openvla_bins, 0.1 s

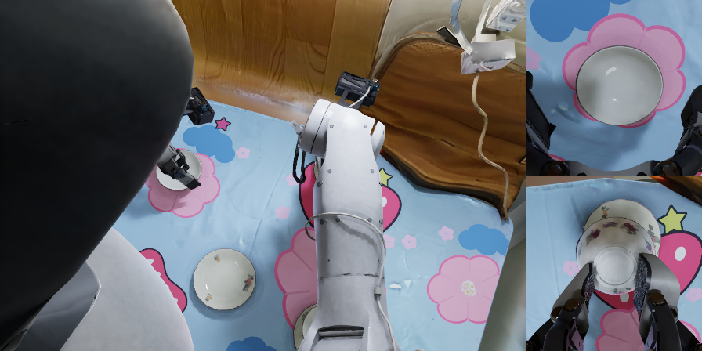R 147 -42 948, 16 4 99, 92 36 -16, 37. L -161 -30 1004, 29 24 93, 54 76 -37, 119. Camera 950, 0 -43 -90

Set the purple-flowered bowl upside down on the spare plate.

128 128 128 128 128 128 0 128 128 128 127 128 128 255
